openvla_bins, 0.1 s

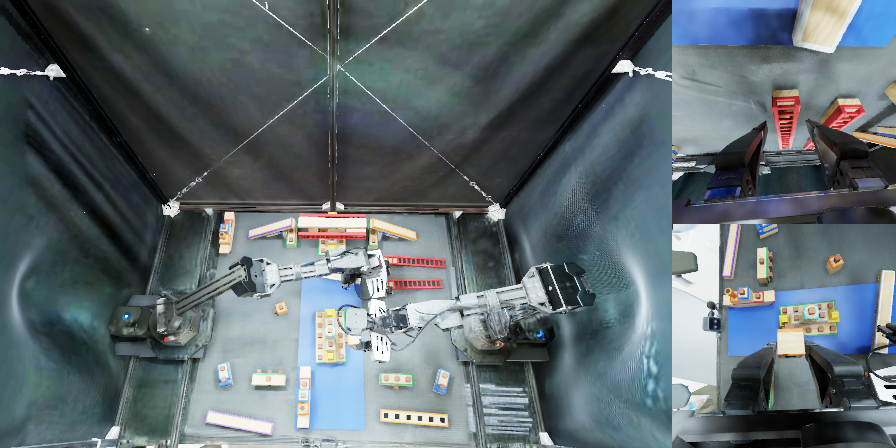R 54 308 1015, -58 45 68, 1 -83 56, 31. L 174 192 1247, 41 39 82, -4 -89 45, 53. Camera 1233, 1 -45 -89

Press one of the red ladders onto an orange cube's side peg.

128 128 128 128 128 128 0 129 129 130 128 128 128 203
